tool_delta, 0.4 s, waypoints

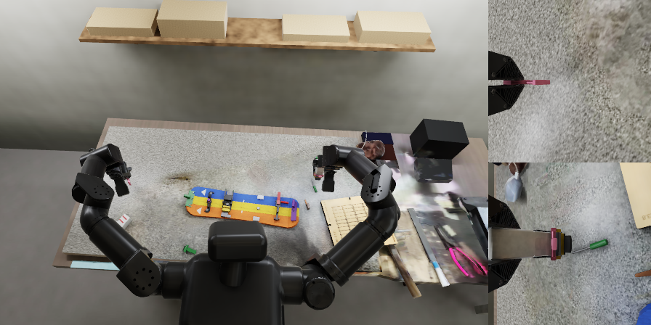R 362 1190 734, 6 88 47, -99 1 10, 33. L -579 1264 710, -13 94 31, -92 0 -39, 6. Camera 1344, 0 85 53, 100 0 0

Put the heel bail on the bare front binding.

R565623472479503467467 L500500500500500500494
